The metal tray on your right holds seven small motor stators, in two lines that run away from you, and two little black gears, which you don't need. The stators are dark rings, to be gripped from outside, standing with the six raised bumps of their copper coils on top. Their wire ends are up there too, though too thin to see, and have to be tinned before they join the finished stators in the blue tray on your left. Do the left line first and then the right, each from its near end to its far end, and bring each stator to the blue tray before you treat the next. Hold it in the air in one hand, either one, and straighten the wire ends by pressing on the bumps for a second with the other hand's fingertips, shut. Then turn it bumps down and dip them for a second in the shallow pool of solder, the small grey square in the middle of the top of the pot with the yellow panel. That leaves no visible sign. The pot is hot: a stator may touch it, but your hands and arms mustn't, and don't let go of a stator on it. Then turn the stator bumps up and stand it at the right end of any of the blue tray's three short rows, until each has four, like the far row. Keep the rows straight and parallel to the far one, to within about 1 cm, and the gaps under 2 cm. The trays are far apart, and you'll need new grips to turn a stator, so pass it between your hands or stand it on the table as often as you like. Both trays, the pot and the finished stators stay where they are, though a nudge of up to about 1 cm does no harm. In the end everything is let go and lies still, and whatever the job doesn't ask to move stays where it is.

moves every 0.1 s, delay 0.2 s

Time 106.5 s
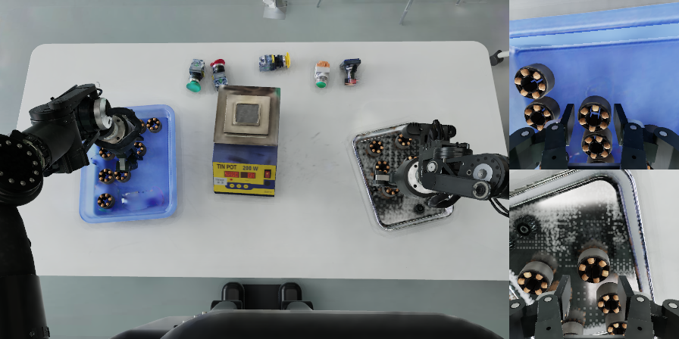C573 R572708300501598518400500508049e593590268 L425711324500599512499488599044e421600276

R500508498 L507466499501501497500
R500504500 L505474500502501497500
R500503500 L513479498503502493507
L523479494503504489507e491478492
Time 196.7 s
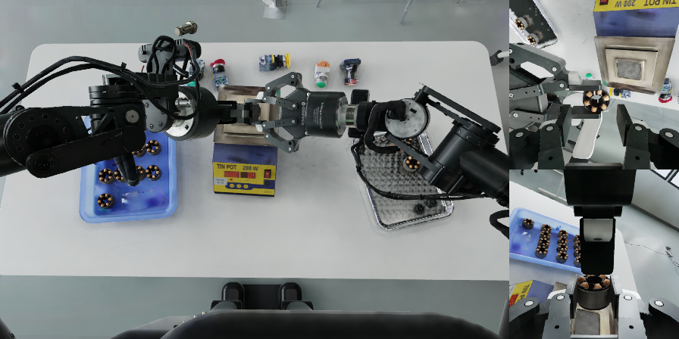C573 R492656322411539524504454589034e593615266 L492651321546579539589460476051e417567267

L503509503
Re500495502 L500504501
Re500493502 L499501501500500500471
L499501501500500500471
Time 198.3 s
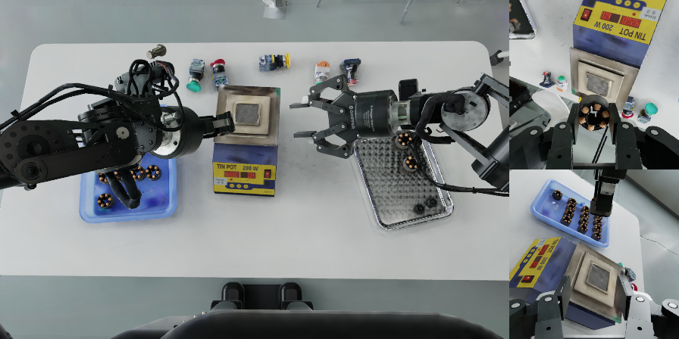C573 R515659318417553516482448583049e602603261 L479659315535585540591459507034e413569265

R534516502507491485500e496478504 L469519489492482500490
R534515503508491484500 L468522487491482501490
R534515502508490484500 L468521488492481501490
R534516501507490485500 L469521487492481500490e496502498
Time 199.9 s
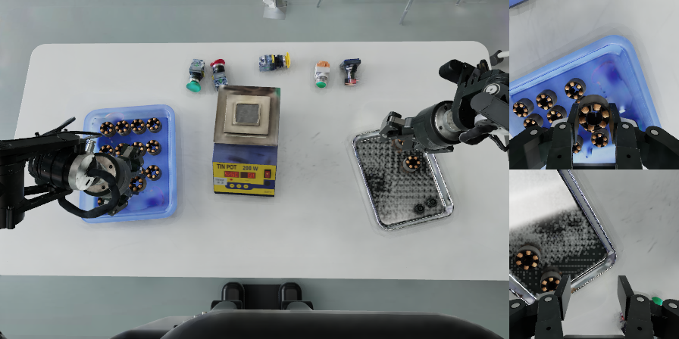C573 R568686318481597518407476527049e600587262 L432691297503599514531485594034e402579263

R529522497504494491500 L481523492494488500490
R517514497502498495500 L489514494496493501490
R510514497501498496500 L493514497497495500490
R510516499502497495500 L494517499497495500490
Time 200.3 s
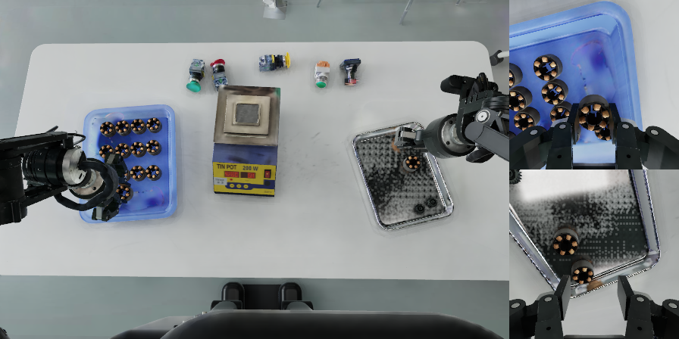C573 R579693318492597524402489516049e602588261 L423700294501600506512494599034e401584264

R511518497502497495500 L493518497497495500490e507511508
R509515498501498496500 L495515498498496500490
R507512498500499497500 L494512499499497501490
R506509499501499497500 L496509498498497500490
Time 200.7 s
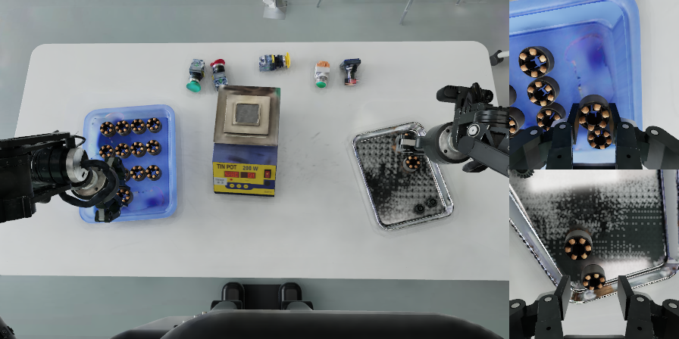C573 R583699318497596526401494511049e601591262 L421706294501600503506497600034e402588266

R506508499501499497500 L497508498498497500490
R506508498500498498500 L497507499
R506508499501499498500 L497507499499498500490
R507508499501499497500 L497507500499497500490
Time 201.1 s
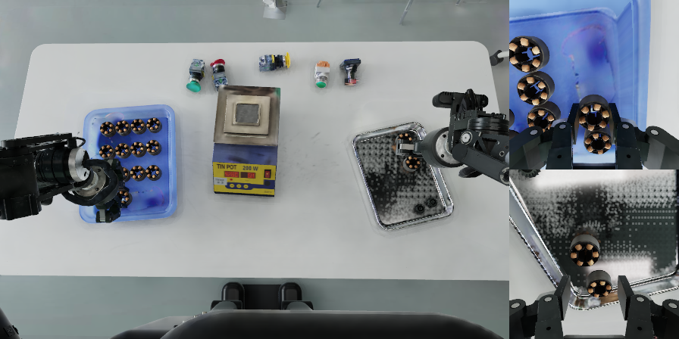C573 R584702318500596528400497509049e601593263 L420709293500600501502499600034e403591267

R505506498 L498505499
R503503498 L500503498
R503501499
R503501499
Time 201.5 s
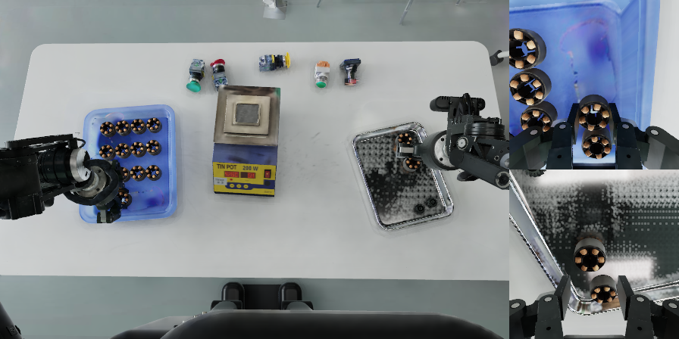C573 R585704317502596528400499508049e600594263 L419711293500600500500500600034e403593267

R503501499
R503501499
R502501500
hold
hold
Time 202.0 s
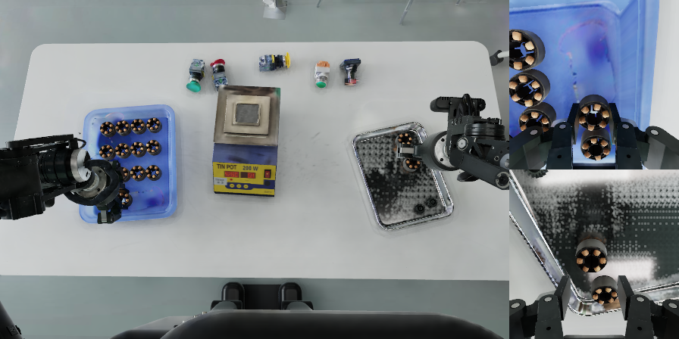C573 R586705317502596528400500508049e600594263 L419712293500600500499500600034e403593267

hold
hold
R501507495 L499500500500500500514
R501515490 L499499500500500500512
R499518489 L500490500500500500508
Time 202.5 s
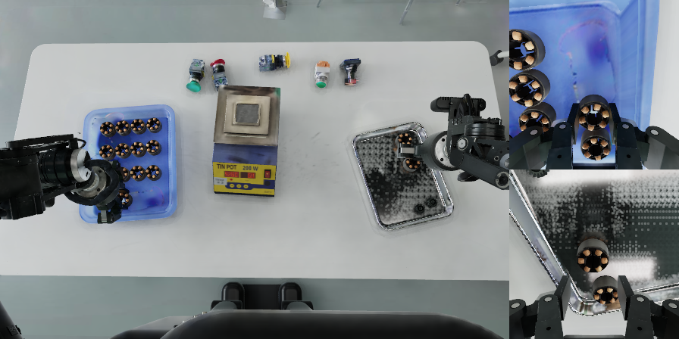C573 R586705317502596529400500508049e600595263 L419712293500600500499500600035e403593267

R498517494 L500482500
R499512498 L504472501501501498500
R500508499 L507466501501501496500
R500504500 L506473502502501497500
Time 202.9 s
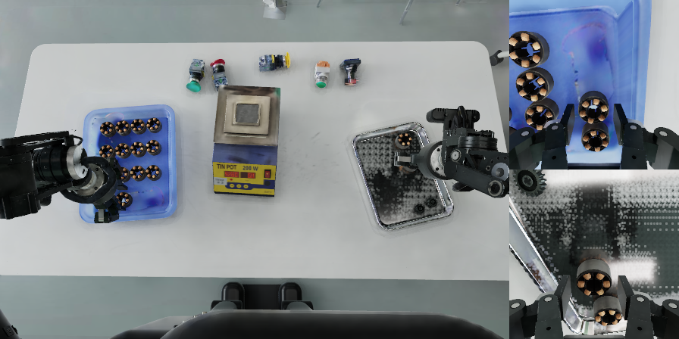C573 R586711315502596529400500508049e600598264 L420707293501600500499500600044e402590266

L515479504504502493507
L525480502504503489507e495485490
L525481504504503489505e496487492
R500499500500500500473 L525480503505503489500
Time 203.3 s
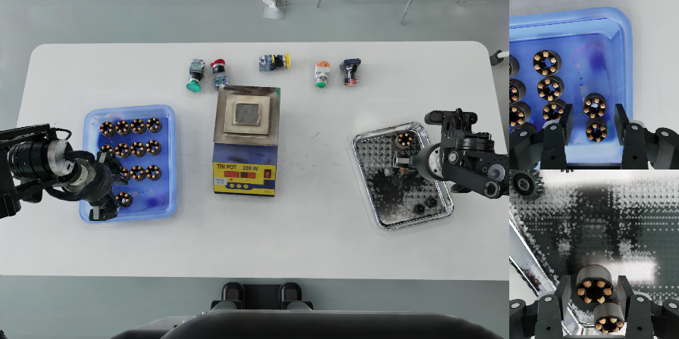C573 R586713314502596528400500508049e599600264 L425697293510599503501497600048e399583262

R500499500500500500473 L529479503505503487500
R500499500500500500483 L525482503504503488500
R500485500500500500488 L528480503505503487500
R500470500500500500488 L536475502506504484500
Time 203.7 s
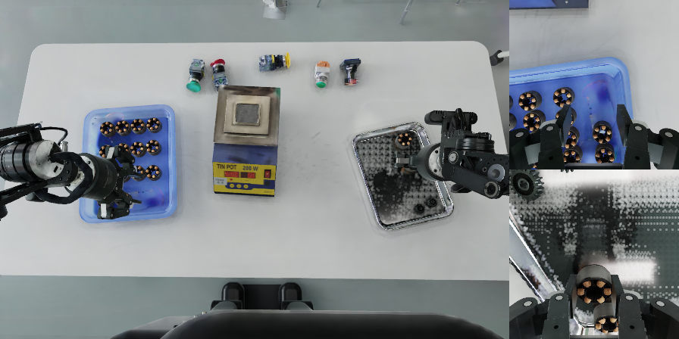C573 R586713314502596528400500508035e600599264 L436689294527596508505490599051e396579258

R495463501502499503488 L534476503506504485500
R489463500503498506490 L527480502505503488500
R486463498504498506490 L526482502504502489500
R491476501503499504490 L516488501502501493500
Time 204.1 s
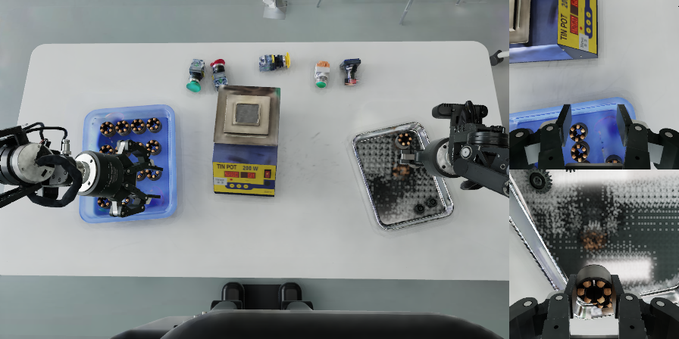C573 R585702314500596529400498506035e603592261 L449681295546588513507482598051e393579254

R487479499504498506490 L516488500502502492500
R479476496505496509490 L523485500504503489500
R474471496506495511490 L526483501504503488500
R485481499504497507490 L515490500502502493500e501498501
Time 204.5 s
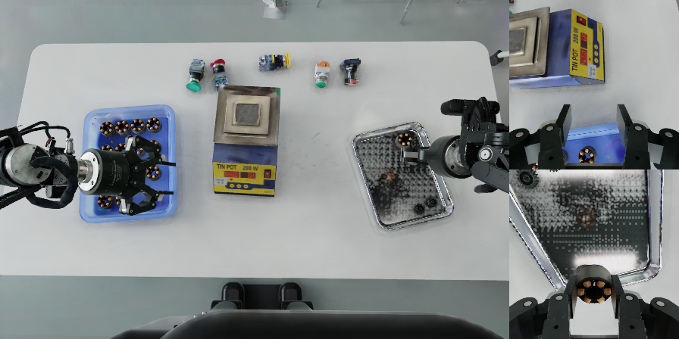C573 R579692312490594533401489503035e607586255 L457675296557581515507477597051e392579253

R485481498504498507490e511498485 L515489501502501493500
R479476496505496510490e512498481 L522484502504502491500
R476473494505496512490 L527481501505503489500
R487483497503498506490 L517490499502502493500
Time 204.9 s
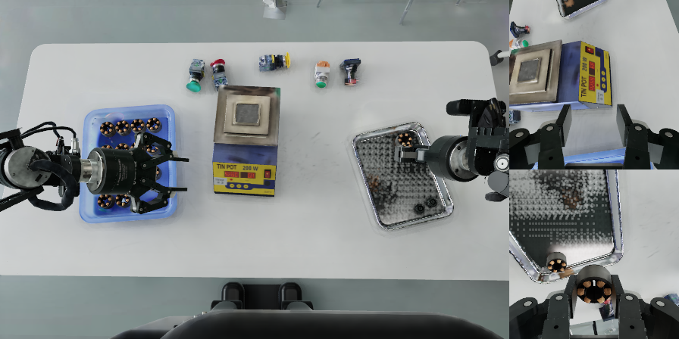C573 R570683311477589539403477496035e611583249 L465669297567572517507472596051e392579253

R485481498504497506490 L516490499502502493500
R478476496506496509490 L522485501503503490500
R474471496506496512490 L526482501504503488500
R485482497504497507490 L516490501502502493500
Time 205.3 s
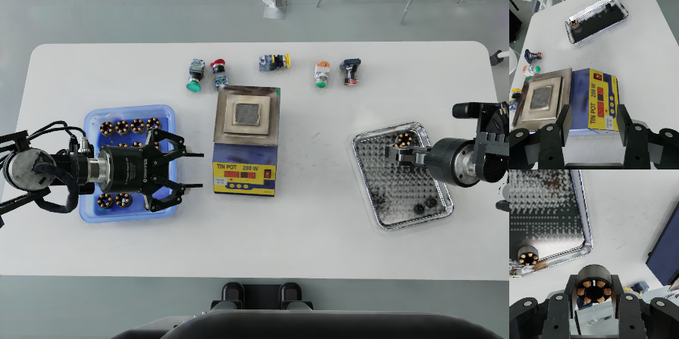C573 R563675309465584542407466489035e614582243 L473663297576562517506467594051e393581254

R486482498504497506490 L516490500502502493500
R479476496505496509490 L522485501504503490500
R475470496506495511490 L525483501504503489500
R485481497504497507490 L515491500502502494500
